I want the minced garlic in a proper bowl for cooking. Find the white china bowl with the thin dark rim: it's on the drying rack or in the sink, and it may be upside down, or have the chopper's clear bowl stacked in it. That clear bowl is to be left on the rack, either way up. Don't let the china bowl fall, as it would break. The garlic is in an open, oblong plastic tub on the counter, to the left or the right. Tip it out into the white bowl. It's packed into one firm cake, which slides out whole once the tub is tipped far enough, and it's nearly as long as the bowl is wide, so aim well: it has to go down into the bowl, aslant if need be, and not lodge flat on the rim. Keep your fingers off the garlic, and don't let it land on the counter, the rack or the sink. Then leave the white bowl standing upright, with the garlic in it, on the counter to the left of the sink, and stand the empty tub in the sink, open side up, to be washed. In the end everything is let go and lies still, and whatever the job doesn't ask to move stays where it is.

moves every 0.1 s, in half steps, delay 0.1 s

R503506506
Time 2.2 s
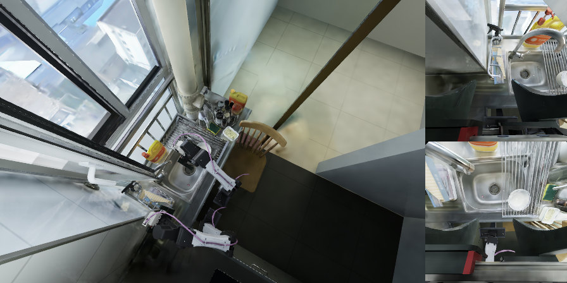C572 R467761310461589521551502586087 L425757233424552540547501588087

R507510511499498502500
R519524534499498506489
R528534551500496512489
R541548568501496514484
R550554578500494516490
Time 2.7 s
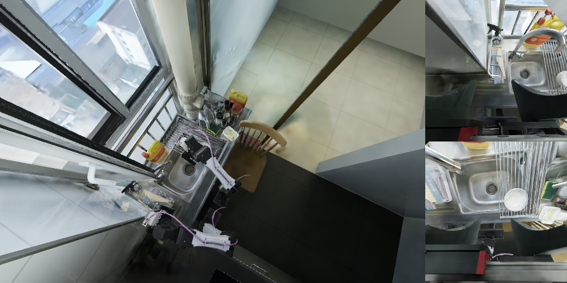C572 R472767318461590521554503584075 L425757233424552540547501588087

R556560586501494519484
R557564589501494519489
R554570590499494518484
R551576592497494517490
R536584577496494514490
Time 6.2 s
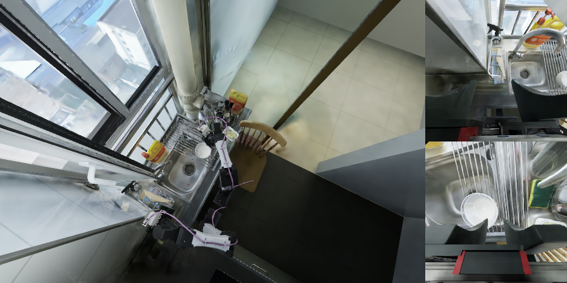C572 R491804351450583523558512581037 L425757233424552540547501588087

R490550494489500503495
R492552486487502502494
R491550483487502502500
R492538482490502501500
R492532482490500501500
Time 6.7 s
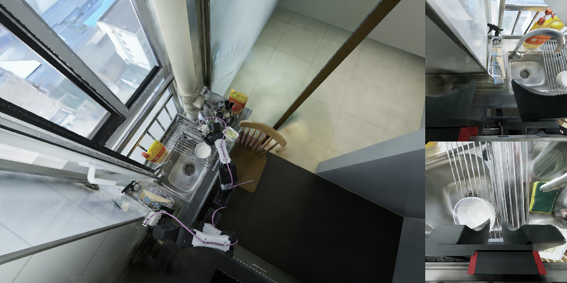C572 R489811354449583523558514580027 L425757233424552540547501588087

R493526480493500500500
R495522481493500500500
R496518479491500499473
R495514481493500500473
R497514482493500500490
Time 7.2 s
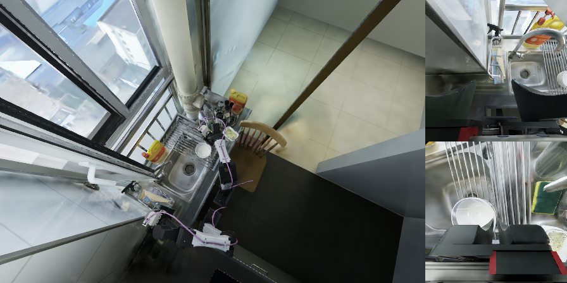C572 R489812354448583522558514581008 L425757233424552540547501588087

R497514482493500500500
R498512487493500500500
R499510490
R499504490
R499500490
R501482491
R500466493
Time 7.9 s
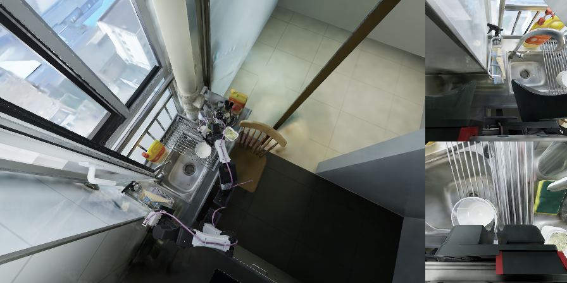C572 R489813352448583521557516580005 L425757233424552540547501588087

R498444499
R496420514506500501496
R493408524512500503496
R493406528517500503496
R496416523515500502496
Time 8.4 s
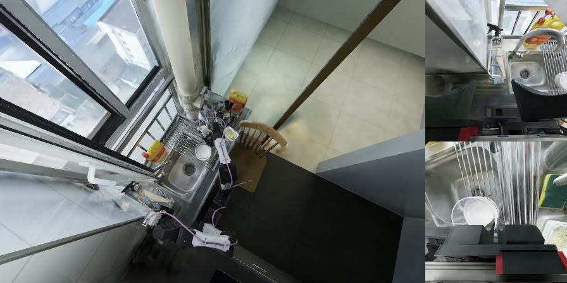C572 R489807349449585514558522579005 L425757233424552540547501588087

R497424521515502502496
R497438521515502502496
R498448520515502502496
R500454516514500504496
R500456516515500502496
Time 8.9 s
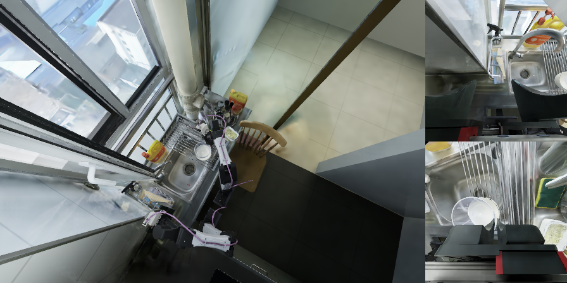C572 R488802349449585514558521579005 L425757233424552540547501588087

R499456518515500502496
R499456518515500502496
R501460514512500503496
R502472508509500501496
R502488504
hold
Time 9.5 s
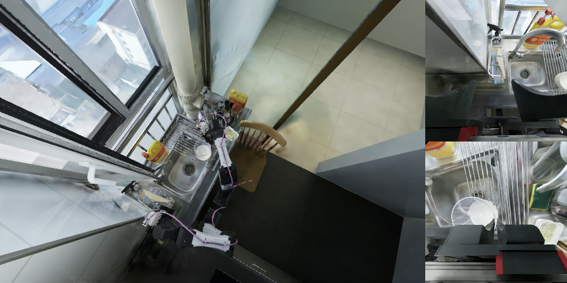C572 R488796351448583519558517580005 L425757233424552540547501588087

R503502502
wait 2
R492502507
R484502512
R456504528502498497496
R431510543503496495496
R400520560504494493496
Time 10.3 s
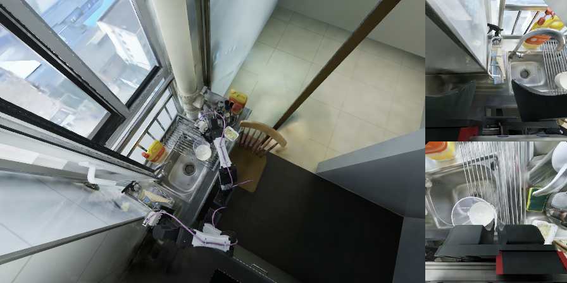C572 R485794354449583522556513582005 L425757233424552540547501588087

R387524571503494490496
R383532570505494491496
R384538569505496491496
R410558552501498494496
R433572540500500496496
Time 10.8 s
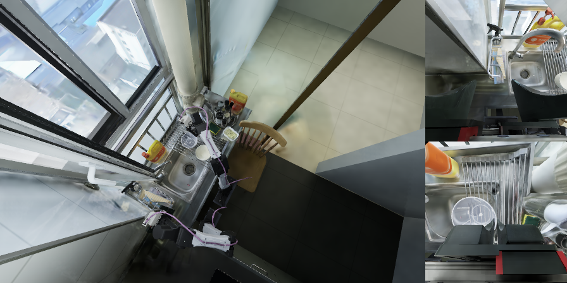C572 R461796367450583523548505587005 L425757233424552540547501588087

R465584521
R480586514
R494588499493502496496
R501600487487502495496
R503596483485502494496
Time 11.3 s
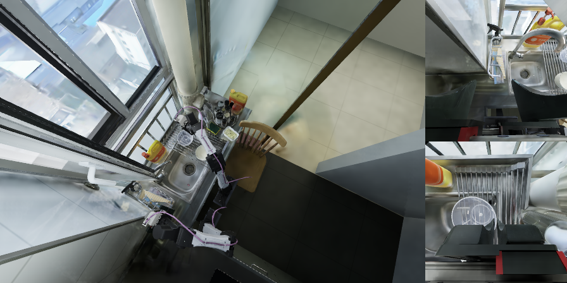C572 R454804373448581527548501588005 L425757233424552540547501588087

R502586485485502494496
R502570485487502495496
R502560485487502495496
R502554485490502494496
R502552485490502494496
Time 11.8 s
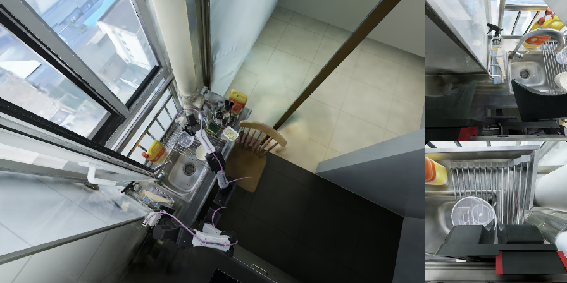C572 R454810373449582526548501588005 L425757233424552540547501588087

R502552485487502495496
R502550485489502496496
R501542487489502496496
R501528491493500496496
R500512496
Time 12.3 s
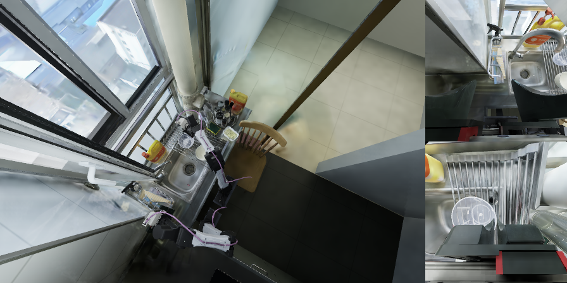C572 R454815372451584523548504588005 L425757233424552540547501588087

hold
hold
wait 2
R501498498500500500514 L505504503498498499500
R500498500 L512508507499494497500
R500498500500500500515 L534522517498488492500
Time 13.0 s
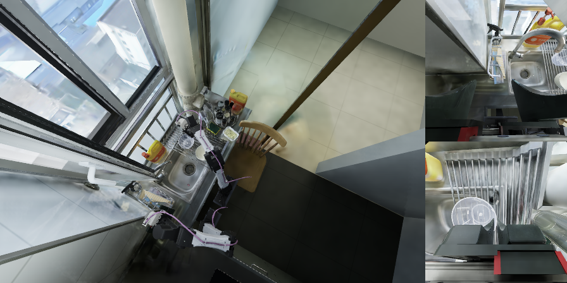C572 R454816371451584522548505587012 L425758233424552540547500588087

R500496500502500501505 L550534525497482489500
R503488499502500501517 L569546540496478486500
R505480499502500501514 L578550548497472485500
R528452496503498502519 L583554560498472483500
R553430492504498500512 L579554567503468483500
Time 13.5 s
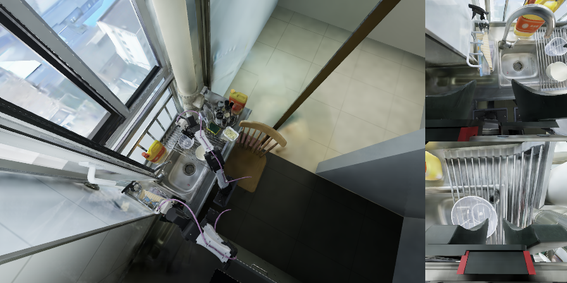C572 R455817370452585521548506587038 L442766246431561540549498587087

R584402491510496503522 L573550582504470486493
R608386494516496505516 L565552596502472485493
R623392491519496504523 L553550612502476485487
R625406487519494504515 L547540622503478488491
R626430486523494504517 L540524634508482491487
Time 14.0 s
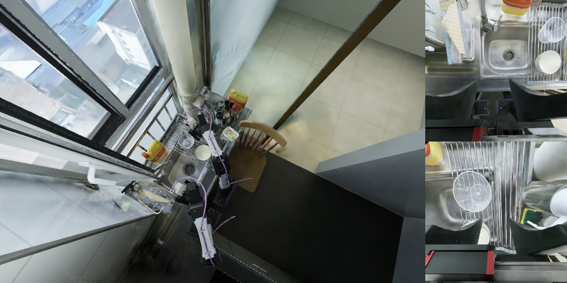C572 R474803366454586523551504586073 L461780267440573533546497589074

R629446489529494503509 L537512642511484493491
R626470495536496502506 L535510646512484491487
R623484504545498503500 L536514648510486492491
R618504504549500503500 L538520649508488491487
R616516503551500504500 L539524648506490490491
